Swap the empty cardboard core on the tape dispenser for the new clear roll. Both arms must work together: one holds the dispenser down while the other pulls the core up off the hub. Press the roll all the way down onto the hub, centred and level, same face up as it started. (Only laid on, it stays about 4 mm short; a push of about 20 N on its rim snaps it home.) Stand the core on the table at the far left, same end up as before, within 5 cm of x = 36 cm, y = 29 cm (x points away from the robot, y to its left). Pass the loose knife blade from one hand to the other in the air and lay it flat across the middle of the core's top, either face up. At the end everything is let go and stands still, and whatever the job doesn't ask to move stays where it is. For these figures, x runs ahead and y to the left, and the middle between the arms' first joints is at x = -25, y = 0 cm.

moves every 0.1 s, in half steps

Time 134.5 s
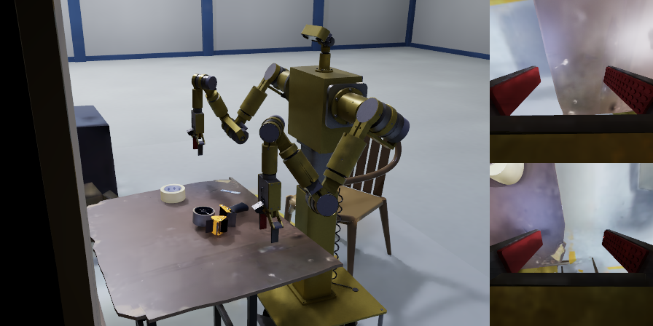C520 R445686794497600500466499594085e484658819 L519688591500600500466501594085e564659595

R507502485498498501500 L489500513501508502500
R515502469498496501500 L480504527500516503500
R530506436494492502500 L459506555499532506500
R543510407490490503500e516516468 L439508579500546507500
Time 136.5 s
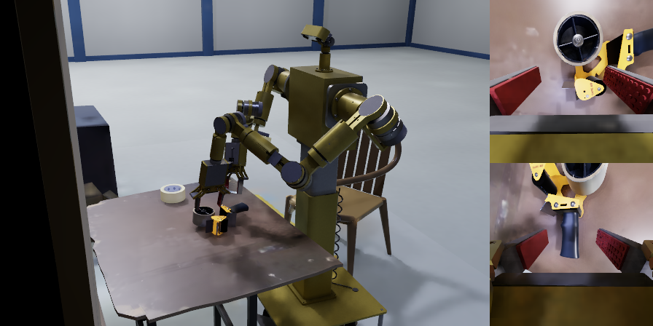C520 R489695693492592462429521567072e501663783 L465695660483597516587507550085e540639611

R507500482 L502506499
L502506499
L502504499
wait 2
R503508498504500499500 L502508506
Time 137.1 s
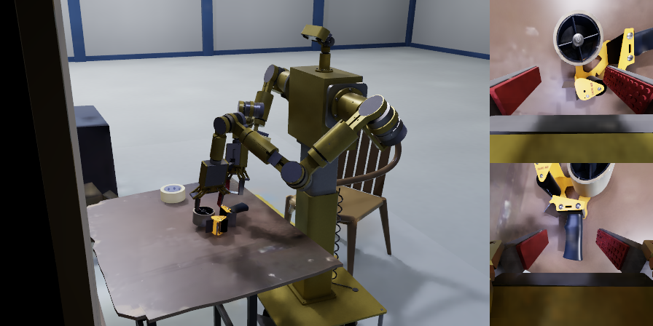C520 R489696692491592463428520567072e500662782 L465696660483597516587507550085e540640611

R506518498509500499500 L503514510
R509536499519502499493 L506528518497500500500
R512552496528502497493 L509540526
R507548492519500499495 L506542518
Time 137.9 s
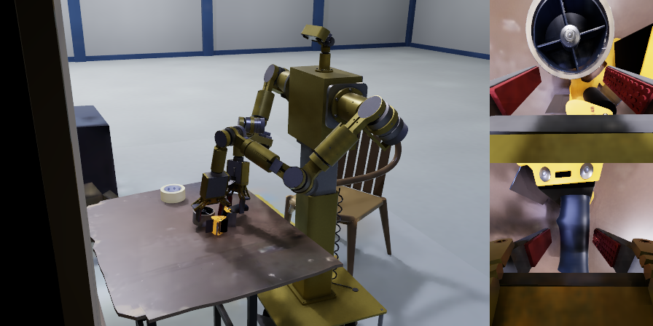C520 R491713689493597478430511570064e502659776 L465710664483597514586508550085e542645614

R499516498 L500516500
R499508498500500500461 L500508500
R500502500500500500461
R500500500500500500473
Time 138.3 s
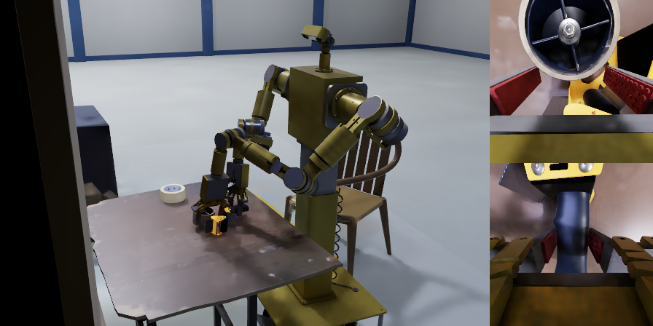C520 R491715689493597479430510571044e502660776 L465711664483597514586508550085e543646614

R500500500500500500482
R500500500500500500482
R500500500500500500482
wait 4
L498500504
R500500500502500499490 L498500507
R501502502506500495490 L494498512
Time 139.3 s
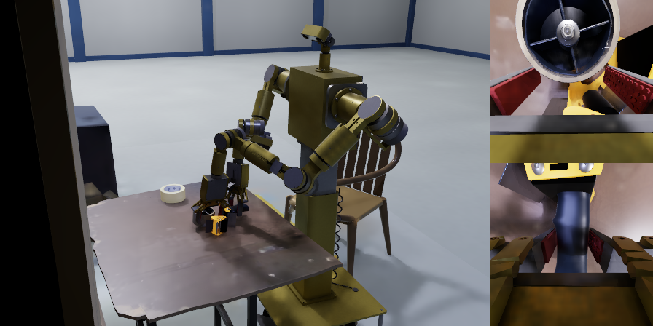C520 R491715689494598480429510570044e502659776 L465712665483598514586507550085e542646615

R501504502507500492490 L490498517
R500502500504500495490 L492500513
R500502500503500498490 L494498509
L498498504499500498479
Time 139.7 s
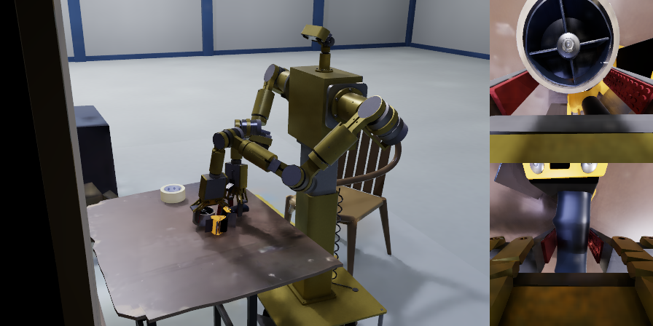C520 R491715689497598483429510570043e502657773 L464712667483598514586507550083e541644617

L500500500499502498479
L500500500500502500484
L501500502500500500488
L501500502500500500489
L500500500500500500489
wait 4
L501498502
L501496502
L501490502
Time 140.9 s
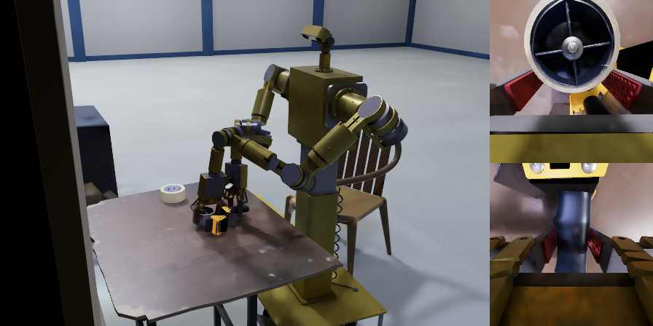C520 R491715689497599483429510570043e502657773 L463711667483598514586508550076e541643617

L500484500
L501480502
L501478502
L504466502
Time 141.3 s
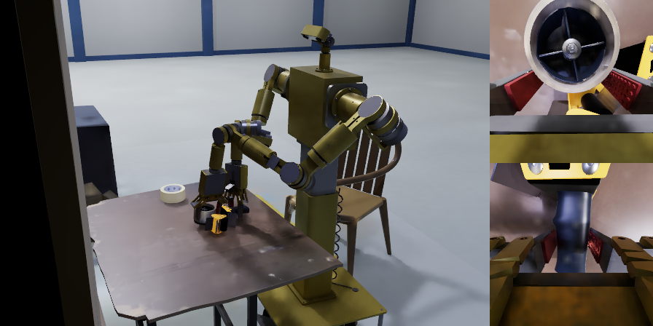C520 R492716689498599483429510570043e502657773 L464707668484598514587507549076e540642617

L504454502
L501452502
L501452502
L500466500
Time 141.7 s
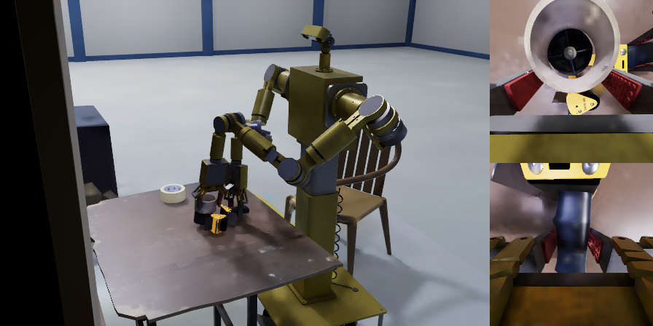C520 R491716689497599483430510570043e502657773 L465697668484598514587507549076e538639617

L500480500
L500490500
hold
hold
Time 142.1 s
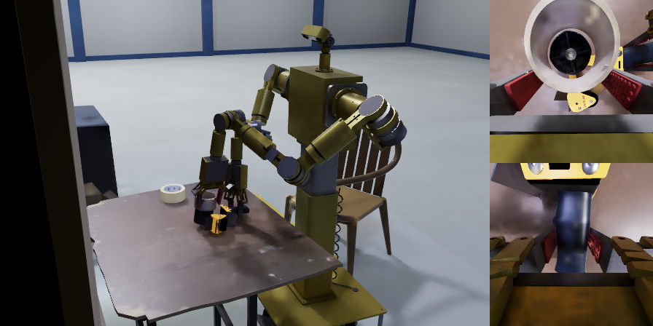C520 R491716689497599483430510570043e502657773 L465695668484598514587507549076e538638617

hold
hold
R500500500500500500523 L501496484
R500500500500500500523 L499490468502498499490
R500500500500500500520 L498490432502496499490
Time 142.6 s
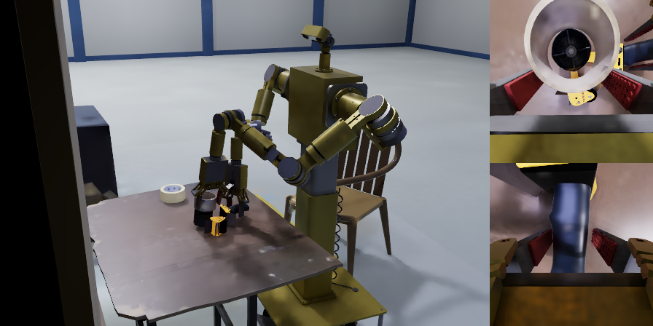C520 R491716689497599483430510570062e502657773 L465694663484598514586506550076e538637614

R500500500500500500506 L498492402502496499490
R500484503 L499508387502494496490
R502470506498500501500 L498522382502494496490
R505440511494500505500 L499528380502494496490
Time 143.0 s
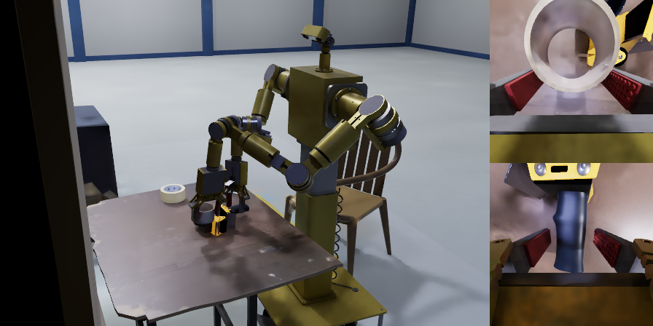C520 R491710691496598482430510570065e501656773 L465696639486598516585504552076e543637601

R506414518493502508500e479488505 L499530380502492496490
R481426529497524502500e477482502 L500532381503492498490
R455442540500546497500 L500532381503494498490
R431466551504572492500 L500540396
